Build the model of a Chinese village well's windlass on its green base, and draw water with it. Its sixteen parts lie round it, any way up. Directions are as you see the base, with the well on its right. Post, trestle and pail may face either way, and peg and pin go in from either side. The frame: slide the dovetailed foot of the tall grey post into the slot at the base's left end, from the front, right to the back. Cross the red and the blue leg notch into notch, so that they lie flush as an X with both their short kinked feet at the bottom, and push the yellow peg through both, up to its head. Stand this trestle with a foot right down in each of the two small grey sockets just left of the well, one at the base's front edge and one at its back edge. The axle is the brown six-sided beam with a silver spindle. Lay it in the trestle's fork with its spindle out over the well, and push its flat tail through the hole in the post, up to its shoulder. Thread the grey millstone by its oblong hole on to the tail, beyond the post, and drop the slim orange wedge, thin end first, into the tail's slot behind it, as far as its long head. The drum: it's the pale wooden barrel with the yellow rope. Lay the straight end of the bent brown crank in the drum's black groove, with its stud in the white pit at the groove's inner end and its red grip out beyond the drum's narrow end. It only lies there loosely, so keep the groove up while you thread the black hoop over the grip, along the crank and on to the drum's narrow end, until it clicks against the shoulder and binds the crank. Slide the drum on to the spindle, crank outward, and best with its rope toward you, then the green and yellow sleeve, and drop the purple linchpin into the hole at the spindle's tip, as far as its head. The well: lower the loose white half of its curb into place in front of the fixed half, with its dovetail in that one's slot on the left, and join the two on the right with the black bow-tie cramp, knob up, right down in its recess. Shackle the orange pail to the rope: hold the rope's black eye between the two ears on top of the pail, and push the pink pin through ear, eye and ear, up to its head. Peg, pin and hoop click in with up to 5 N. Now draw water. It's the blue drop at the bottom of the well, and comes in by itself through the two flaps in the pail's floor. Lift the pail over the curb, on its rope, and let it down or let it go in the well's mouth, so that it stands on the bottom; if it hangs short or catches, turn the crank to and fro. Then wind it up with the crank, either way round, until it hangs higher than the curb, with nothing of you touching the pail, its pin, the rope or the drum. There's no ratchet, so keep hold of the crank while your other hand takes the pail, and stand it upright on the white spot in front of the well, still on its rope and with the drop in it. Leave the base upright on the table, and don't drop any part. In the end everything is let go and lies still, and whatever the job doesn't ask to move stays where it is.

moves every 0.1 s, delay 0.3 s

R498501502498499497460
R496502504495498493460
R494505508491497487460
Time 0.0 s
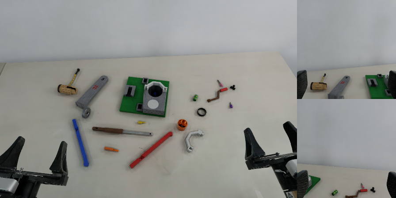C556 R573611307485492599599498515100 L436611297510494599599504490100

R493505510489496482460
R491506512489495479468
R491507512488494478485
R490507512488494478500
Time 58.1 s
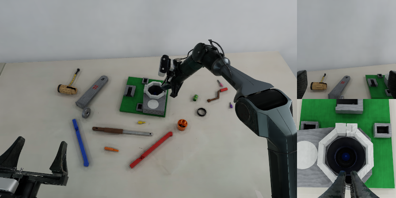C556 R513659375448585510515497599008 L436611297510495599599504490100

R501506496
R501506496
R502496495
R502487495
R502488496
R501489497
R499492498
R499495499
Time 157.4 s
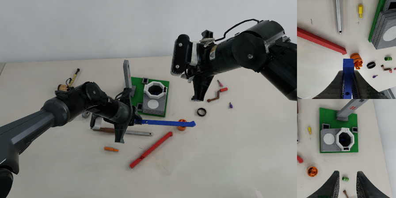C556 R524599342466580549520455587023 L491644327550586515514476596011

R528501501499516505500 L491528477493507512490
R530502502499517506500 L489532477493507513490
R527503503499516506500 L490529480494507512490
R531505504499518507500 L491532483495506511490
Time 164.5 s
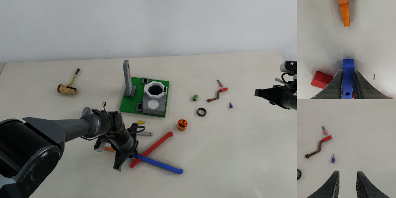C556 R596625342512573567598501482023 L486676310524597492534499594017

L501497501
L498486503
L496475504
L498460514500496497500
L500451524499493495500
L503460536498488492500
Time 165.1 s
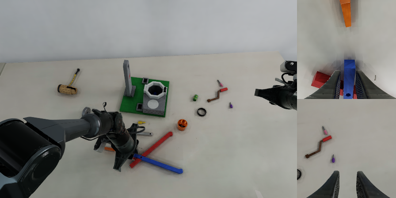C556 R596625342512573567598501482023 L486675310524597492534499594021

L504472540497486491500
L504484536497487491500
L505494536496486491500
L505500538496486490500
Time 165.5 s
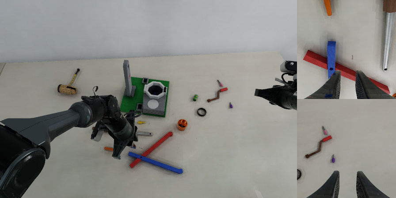C556 R596625342512573567598501482023 L486663319530595494526497597021

L504501538497486490500
L503505534498488491500
L502507529499491493500
L502508526500493494500
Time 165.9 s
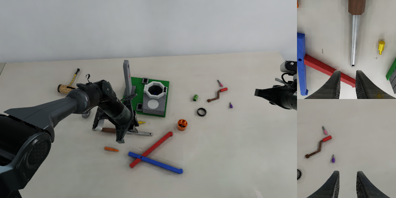C556 R596625342512573567598501482023 L487661331540592498510498599021

L501506523500494495500
L500503517501496496500
L500504513501497497500
L501505510501498498500
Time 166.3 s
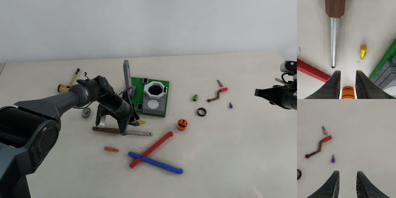C556 R596625342512573567598501482023 L488664339547589500499501600021

L501506509
L500506509
L500506509502499498500
L500506509502498498500
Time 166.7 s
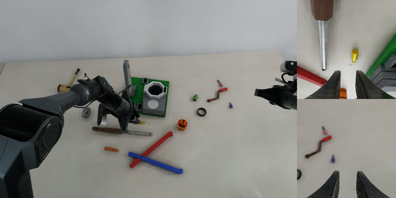C556 R596625342512573567598501482023 L488667342548588501496501600021

L500504508
L499502506
L498501505
L498500504
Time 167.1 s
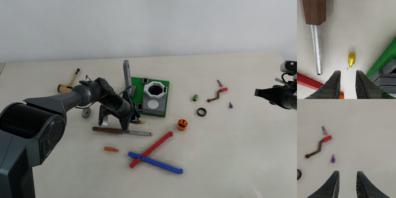C556 R596625342512573567598501482023 L489669343549587503495500600021

L498499504
L498499504
L499499503
hold
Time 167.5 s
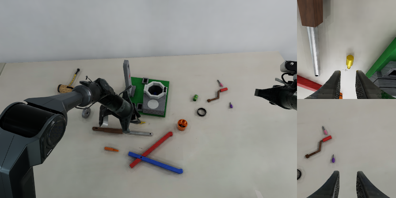C556 R596625342512573567598501482023 L488670344549587503494500600021

hold
hold
hold
hold
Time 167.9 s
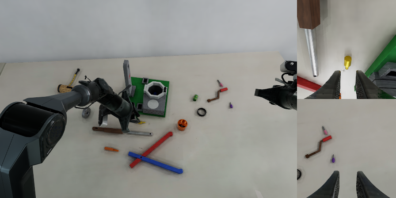C556 R596625342512573567598501482023 L488670344550587503494500600021

hold
L503506499500502500500
L505510499
L506511499500503500500
L505509499
L505507499
L506506499
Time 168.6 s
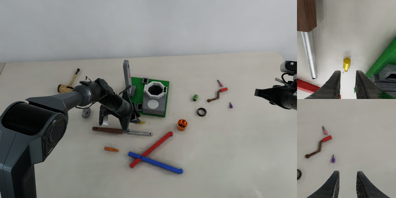C556 R596625342512573567598501482023 L488672345550587503495500600021

L508507499
L508508498
L508507498
L506504498
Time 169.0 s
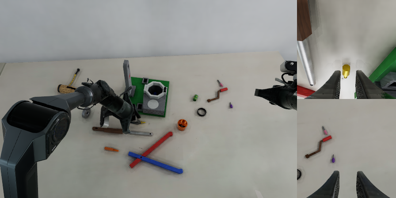C556 R596625342512573567598501482023 L489674345550587502496500600021

L505502498
L504500498
L503500499
L503500498
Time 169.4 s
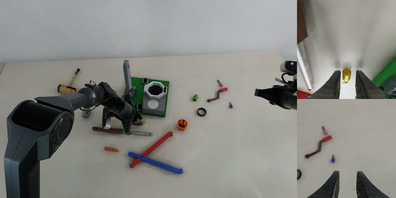C556 R596625342512573567598501482023 L490676345550587502496500600021

L503500498
L502500499
hold
hold
hold
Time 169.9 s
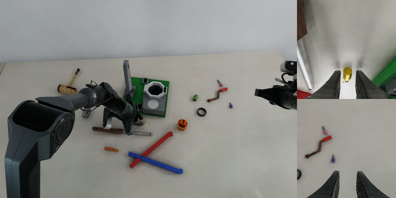C556 R596625342512573567598501482023 L491676344550587502496499600021

L500500500500501500479
L500500500500501500479
L500500500500500500492
L500500499500500500492
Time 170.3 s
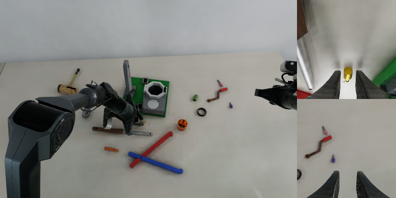C556 R596625342512573567598500482023 L491676344550587502497499600015

L499500499500500500492
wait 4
L501490499
L502480499500501500492
L509468493503503499492
L517459487507505498492
L524465479511508498492
L527476471513509498492
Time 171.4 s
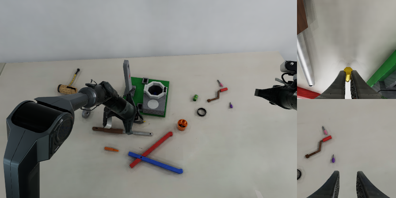C556 R596625342512573567598500482023 L491672344550586503497498600009

L525487473512508498492
L521494471514509499492
L519498469517509501492
L513500475514507501492
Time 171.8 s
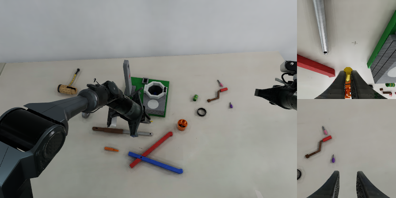C556 R596625342512573567598500482023 L499663338552585507506488599009

L508503475516507504492
L504505473518508506492
L498507474520509508492
L495507474520510510492
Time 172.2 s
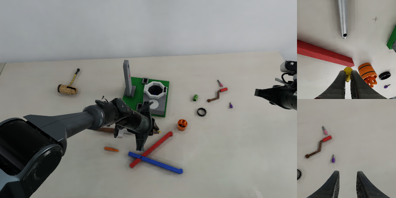C556 R596625342512573567598500482023 L506664327552584516517472594009

L492506480520510511492
L490505485520510512492
L490503490519510513492
L490502493519510513492
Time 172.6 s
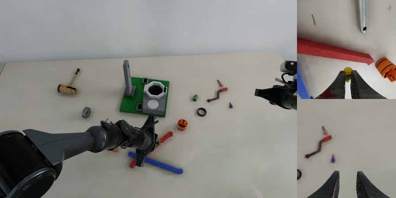C556 R596625342512573567598500482023 L506667318546585526530458586009

L492500496519511513492
L494498498518512513492
L495497499518512513492
L495496500518511514492
